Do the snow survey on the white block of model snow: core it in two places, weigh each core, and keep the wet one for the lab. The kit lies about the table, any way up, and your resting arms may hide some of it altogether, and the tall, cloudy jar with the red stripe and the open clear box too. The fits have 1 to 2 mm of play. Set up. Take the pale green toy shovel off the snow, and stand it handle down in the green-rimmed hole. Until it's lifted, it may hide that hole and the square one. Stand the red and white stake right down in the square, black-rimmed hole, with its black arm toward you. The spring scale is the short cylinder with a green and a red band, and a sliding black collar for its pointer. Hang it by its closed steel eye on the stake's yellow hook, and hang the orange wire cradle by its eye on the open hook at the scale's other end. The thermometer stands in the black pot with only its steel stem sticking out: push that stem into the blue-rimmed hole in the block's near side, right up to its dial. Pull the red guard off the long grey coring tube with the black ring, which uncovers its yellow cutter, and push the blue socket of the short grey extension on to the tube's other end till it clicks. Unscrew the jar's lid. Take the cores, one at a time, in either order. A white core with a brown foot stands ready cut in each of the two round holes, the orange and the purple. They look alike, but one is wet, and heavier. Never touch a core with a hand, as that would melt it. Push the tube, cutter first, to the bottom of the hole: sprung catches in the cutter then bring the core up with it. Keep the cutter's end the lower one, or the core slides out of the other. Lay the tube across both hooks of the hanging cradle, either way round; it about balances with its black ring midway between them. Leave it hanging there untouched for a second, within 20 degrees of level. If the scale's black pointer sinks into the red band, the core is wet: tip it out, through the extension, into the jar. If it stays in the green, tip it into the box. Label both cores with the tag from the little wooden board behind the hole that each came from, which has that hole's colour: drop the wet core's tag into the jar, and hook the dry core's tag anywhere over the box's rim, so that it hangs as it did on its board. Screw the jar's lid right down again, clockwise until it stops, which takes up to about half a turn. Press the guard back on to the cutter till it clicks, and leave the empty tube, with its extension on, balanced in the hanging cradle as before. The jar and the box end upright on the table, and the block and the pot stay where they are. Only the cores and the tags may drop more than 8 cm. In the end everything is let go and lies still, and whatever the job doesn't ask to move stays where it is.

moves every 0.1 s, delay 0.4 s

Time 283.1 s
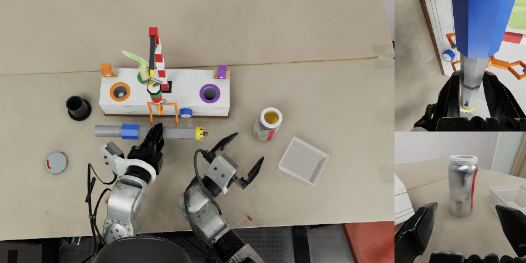C573 R528712310570506572572500430073e527703242 L481697315529540587502409542026e452706240

R520502522497501503500e498499508 L494494497
R521505520e497499506
R522504520
R521501518
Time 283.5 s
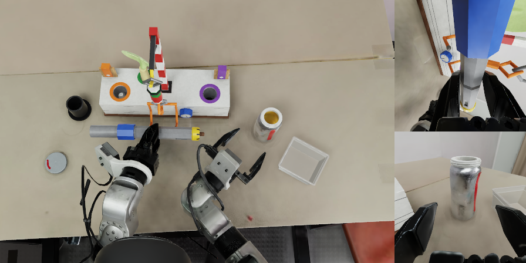C573 R530711314569509572572502431073e527703244 L478694314529539587502409540026e451706240

R518502514
R511502508
R506501504
R503499502501500500460
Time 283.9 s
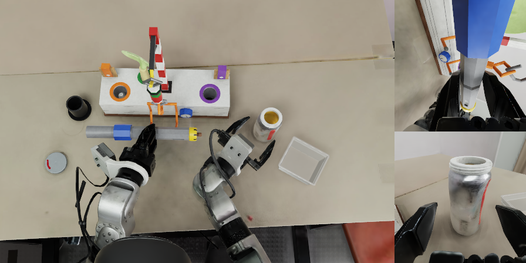C573 R536713320569512571572502430073e527702246 L478693313529539587501409541026e451706240

R502499502501500500460
R502499502501500500460
R502499501500500500460
R502499501500500500460
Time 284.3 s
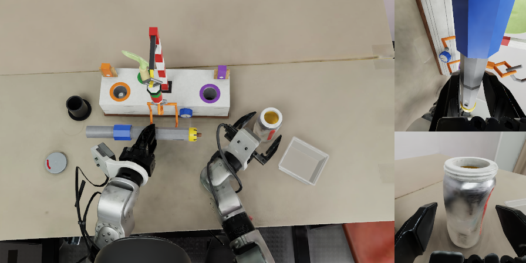C573 R539714323569512571572501430066e528701248 L478694313530540587502409541026e450706240

R502499501500500500460
R502492501
R502486501
R501484501
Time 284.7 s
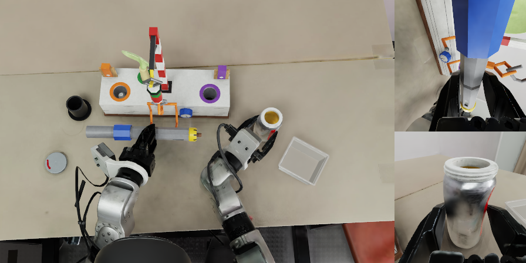C573 R539714323569511571572502430048e528701248 L478694313530540587502409541026e450706240

R501489500
R502491501
R503490501
R503489501
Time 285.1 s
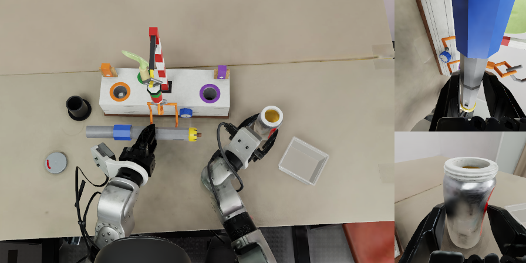C573 R539711323569511572572502431048e529701248 L478694313530540587502409541026e450706240

R502489501
R502489501
R502489502
R502492502e496501501
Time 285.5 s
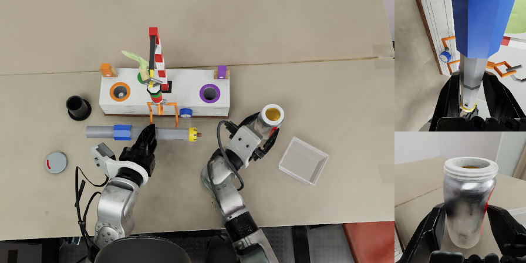C573 R539708323569512572572502431048e529701248 L478694313530540587502409541026e450706240

R502495502e496501500
R503496501
R503496501
R502496501
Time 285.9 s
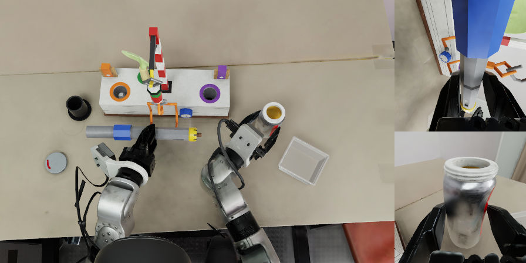C573 R539706323569512572572502431048e530701248 L478694313530540587502409541025e450706240

R502497501
R502497501
R502497501
R502497501
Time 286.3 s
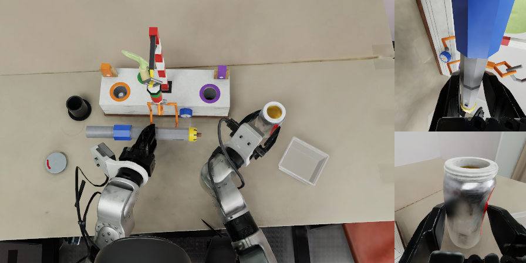C573 R539706323569512572572502431048e529701248 L478694313530540587502409541025e450706240

R502497501
R501497501
R501497500
R500498500
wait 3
R494497495498492500490 L498494498504501508490
R488495490497484499490 L497487496507503515490
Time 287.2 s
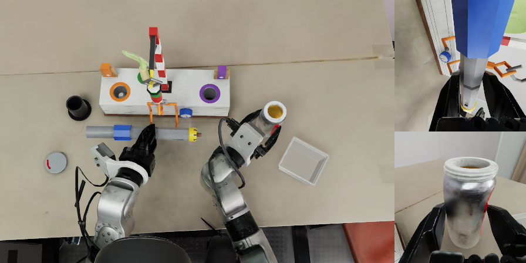C573 R539705323569512572572502430048e530701247 L478694313530540587502409541025e450706241

R481493487495477500490 L495481495510503520490
R477493487495475501490 L496481494510504521490
R476493487495475502490 L495483495510503521490
R477494486494476502490 L495484496510503521490
R477494486494476502490 L495484497511503521490
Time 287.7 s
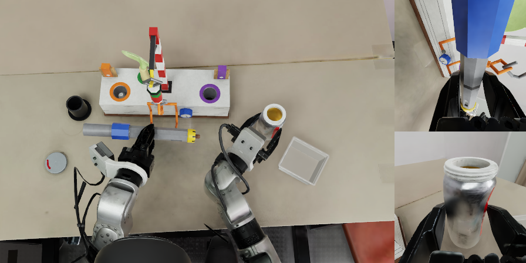C573 R538704321562512578578499438048e533701244 L477691313527539588513408537025e448706242

R478495486493476502490 L494485497511503521490
R480495486493477502490 L494486498511503520490
R480495486493477502490 L494487499511503520490
R481495485492477503490 L494488500512503520490
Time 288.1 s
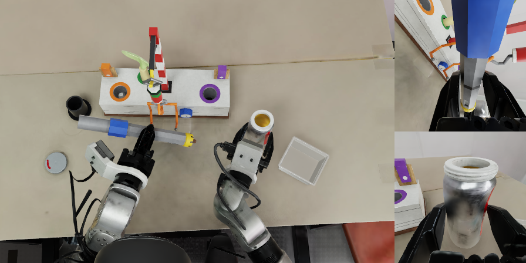C573 R531701316537517591593495463048e542699237 L476685311523534591538410524025e444704246

R481495485492477503490 L493489501512503520490
R481495486492478503490 L493489502513503519490
R481495486491478503490 L493488502513504519490
R482495486490478503490e521473502 L493489503513503518490
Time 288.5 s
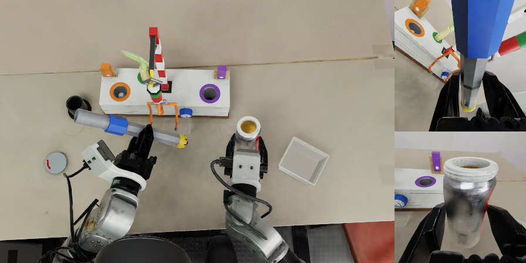C573 R524700311510525596599494492048e550694233 L475681310521527594560421510025e438702250

R483496485490479503490e520471503 L493488504514503518490
R482496486489479504490 L492489505515502518490
R482495487490480505490 L491490506515502519490
R483495488489480505490 L491491506515502518490
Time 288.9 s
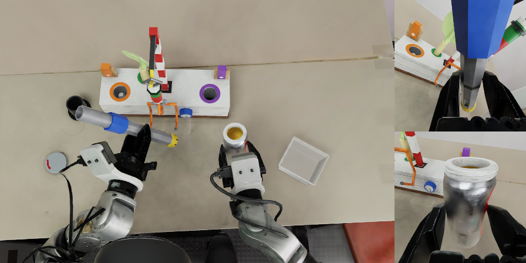C573 R517698306480535591597496523048e558685232 L473678310521518596580440494025e430698251

R485497488488481504490 L491492507515502518490
R484496488487481504490 L490493508515502518490
R485497488487481504490 L489493509515501519490
R485497488486482505490 L489494509516501518490
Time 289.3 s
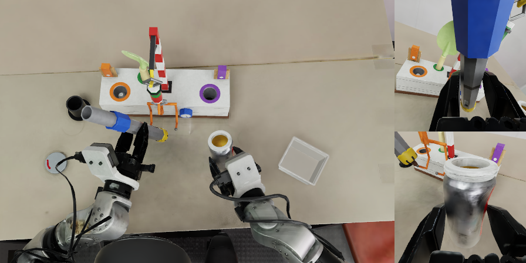C573 R510696301455544578588503548048e563676235 L472675311524507597590461480025e424694250

R486499488485482505490 L489494510516501518490
R486499489484483505490 L488495510517501518490
R487500489484484504490 L488494511518501518490
R487500489484485504490 L489495511518500518490
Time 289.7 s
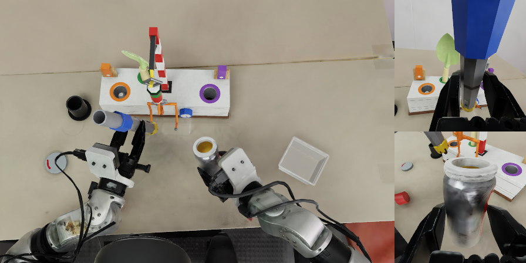C573 R504694297439551561574512566048e564671239 L471674313529499596594483472025e419691248

R486500489483485505490 L489494511518501518490
R486499490483485506490 L489496511518501518490
R486498490482485506490 L488496511518500518490
R486498491482485506490 L490497511519500517490
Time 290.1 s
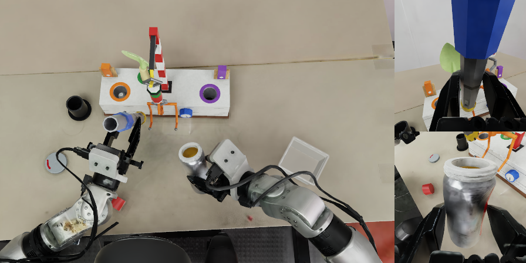C573 R497693294425555537557525578048e563669247 L469675315534490593594509467025e415688246

R486498492482485505490 L490497511519500518490
R486498493482486506490 L490497511520500518490
R486498494481487506490 L489498511519500518490
R486497494481487507490 L489499511519500518490
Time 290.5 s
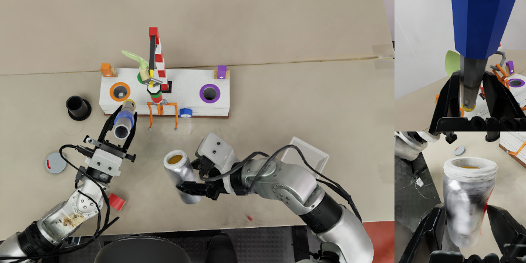C573 R491693289417555509537543582048e559669256 L467676318540482590588534467025e413686245

R485496495481487507490 L489500511519500518490
R492496498487493505490 L490500512519499518490
R497496502493498503490 L490501512519499518490
R501495504498502502490 L489502512519498518490
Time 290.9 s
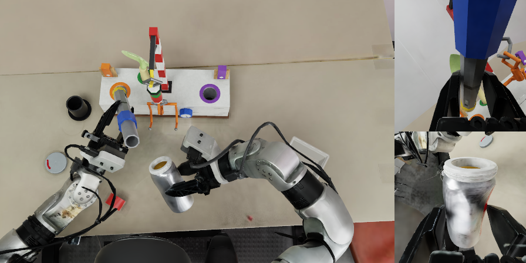C573 R484692285415547478516563576048e552670265 L465678322548473584576560475025e414685247

R500494504 L488502512518497517490
R499493504 L489500508513498511490
R499492503 L490499508511497509490
R500492503 L490497507511497507490
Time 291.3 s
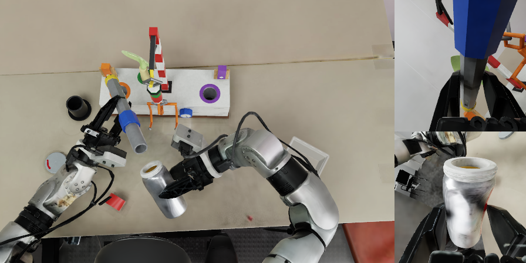C573 R482693284416542467509572569048e548670269 L464680325555469578562577486025e415685250

R499492503499501503490 L490497509512497508490
R499492503499501503490 L490496507510497506490
R499492504499501503490 L492497503509497507490
R499492504 L495497500510496507490
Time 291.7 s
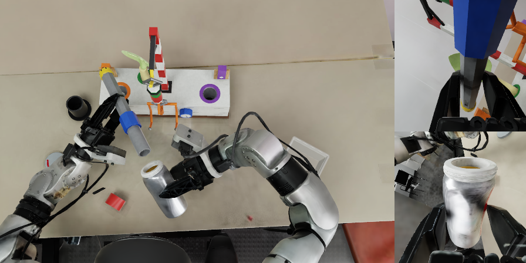C573 R482694284416543468510571569048e548670269 L462683328560468573548588499025e416685253

R499492504 L495496499510496507490
R499492504 L494494501508497504490
R499492504 L494492502505498501490
R499492504 L493491503503498499490
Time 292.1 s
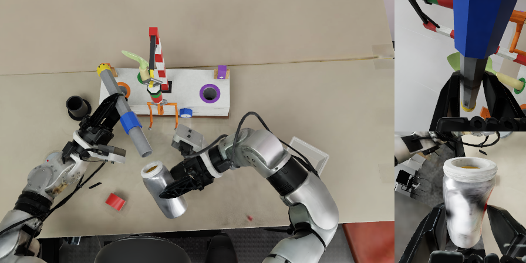C573 R482693284416542467509572569048e548670269 L462685328563468571540591506025e417685255

R499493503 L492490504503497498490
R499493503 L492490504503497498490
R499493503 L492490504503497498490
R499494503 L493490503503498498490
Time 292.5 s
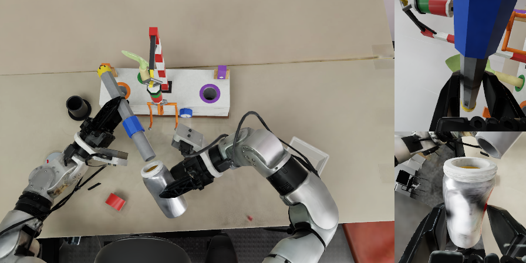C573 R482693284416542467509572569048e548670269 L463686327564468569535593511025e417685255

R499494503 L493490503503498498490
R499494502 L494491503502498499490
R499494502 L494492503502498499490
R499494502 L494492503
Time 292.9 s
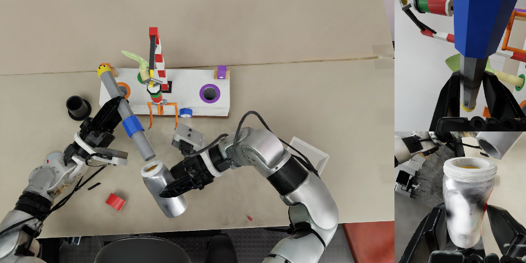C573 R482693284416542467509572569048e548670269 L462686327564468570535593512025e417685255

R499494502 L494493503
R499494502 L494493503
R499494502 L494493503
R499495502 L494494503
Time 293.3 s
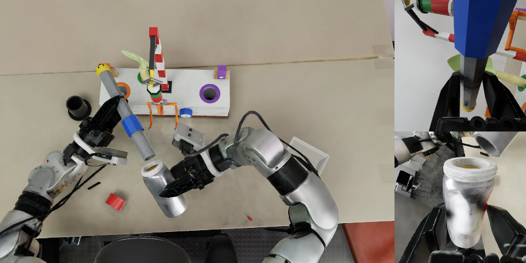C573 R482693284415542467509572569048e548670269 L462685327564467570535593512025e417685255

R500497502 L494494503
R500498501 L495495502
L495495502
L495495502
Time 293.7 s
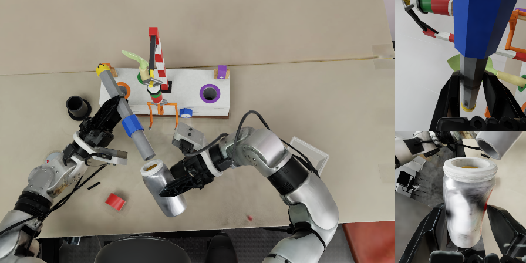C573 R482692284415541467509572569048e548670269 L462685328564467570535593513025e417685255

L495496502
L496496502
L496496502
L496496502
L496496502
L496496502
L496496502
L497497501
L499498501
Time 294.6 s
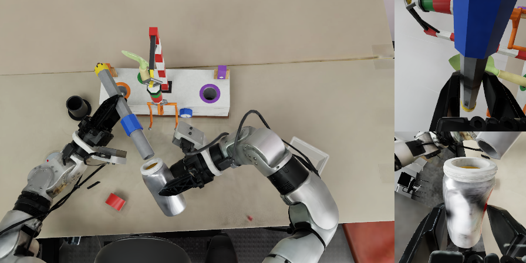C573 R482692285414540468508572569048e548670269 L462684328563466570535593513025e417685255

hold
hold
hold
L500493497506500500490
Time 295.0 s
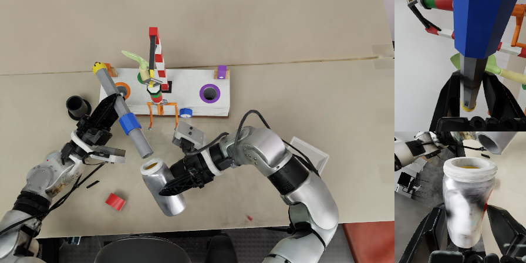C573 R482692285414541468508572569048e548670269 L461683328562465570535592514025e417685255

L501487494511500501490
L503484491515500503490
L504482490516501503490
L504482490517501503490
L503482490517501503490
L503489493511500503490
L502495496505500502490
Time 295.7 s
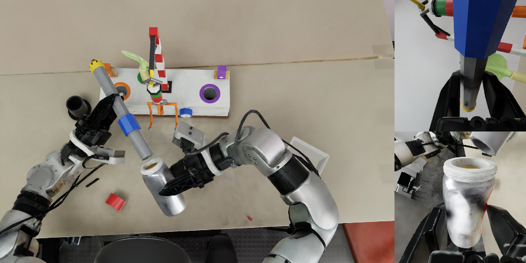C573 R482692285414541468508572569048e548670269 L461679326562458566535590525025e417685255

L501498498
hold
hold
hold
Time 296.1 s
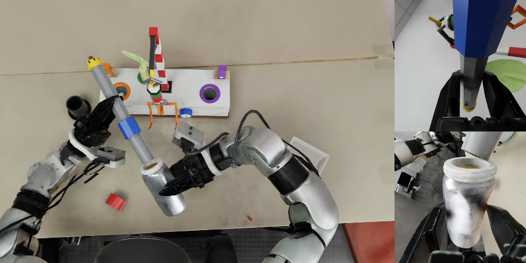C573 R482692285414541468508572569048e548670269 L462674324564449558533586539025e417684256

hold
hold
L502494497506500504490
L503487494511499507490
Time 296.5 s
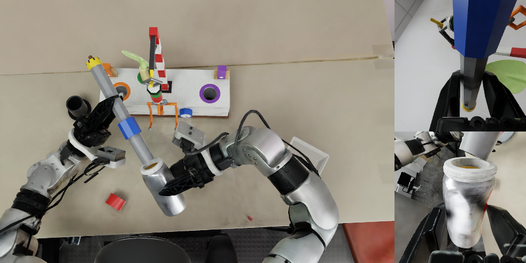C573 R482692285414541468508572569048e548670269 L462674324564449557533586539025e417684256

L503481492515498509490
L504477491516498509490
L505478490517499509490
L506479489517500509490
